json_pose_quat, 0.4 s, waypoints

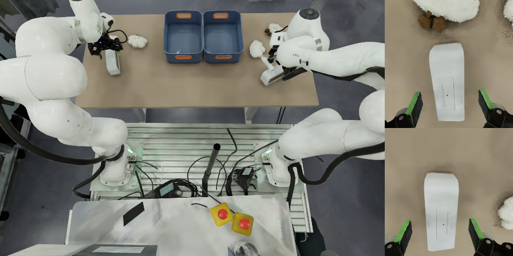R 375 -372 70, 0 1 -100, 85 52 1, 83. L 450 447 69, 0 0 -100, 22 -98 0, 83. Camera -297 24 1052, 35 1 -94, 1 -100 -1
{"right": {"position": [0.375, -0.372, 0.070], "rotation": [0.000, 0.489, 0.872, 0.004], "gripper": 0.083}, "left": {"position": [0.450, 0.447, 0.069], "rotation": [0.001, 0.994, 0.111, -0.002], "gripper": 0.083}}

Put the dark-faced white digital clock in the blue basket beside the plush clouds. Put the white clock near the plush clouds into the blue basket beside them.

{"right": {"position": [0.376, -0.372, 0.047], "rotation": [0.000, 0.489, 0.872, 0.003], "gripper": 0.079}, "left": {"position": [0.450, 0.450, 0.048], "rotation": [0.000, 0.993, 0.114, -0.002], "gripper": 0.079}}
